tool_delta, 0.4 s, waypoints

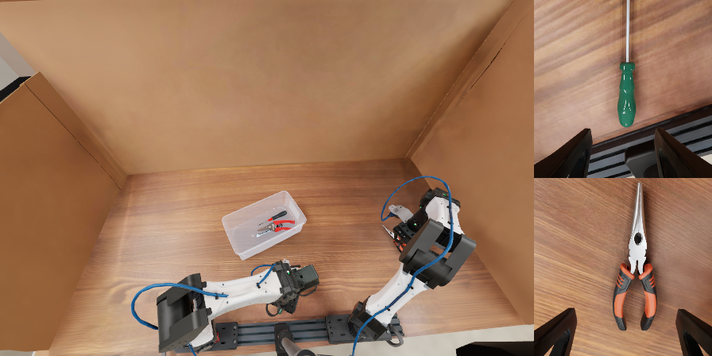R 514 820 351, 0 100 0, 89 0 46, 71. L 22 826 132, -1 100 -1, 93 1 -37, 47. Camera 900, -2 78 62, 100 3 0

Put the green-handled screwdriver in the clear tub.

R498504510503499501501 L500500500500500500501
